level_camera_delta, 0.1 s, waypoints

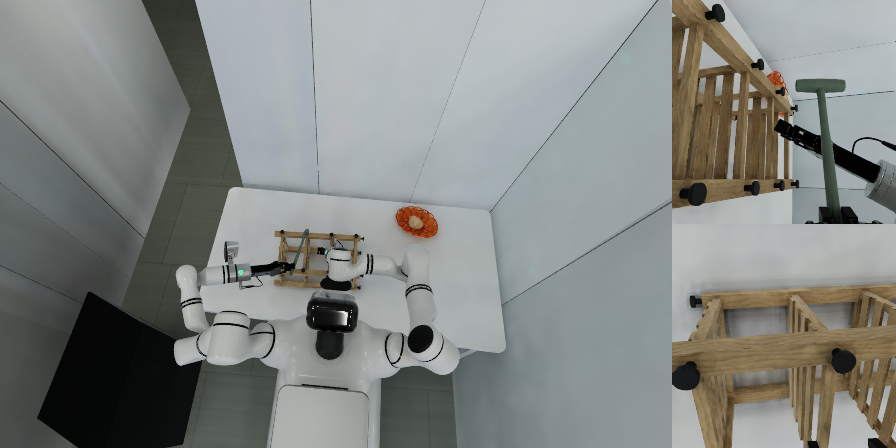R -7 1230 539, -10 87 48, -99 -13 3, 42. L -131 1154 443, 93 29 23, 30 -96 0, 11. Camera 1412, 1 88 47, 100 -2 0

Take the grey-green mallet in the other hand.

R511477500497498535501 L517500498498504485489
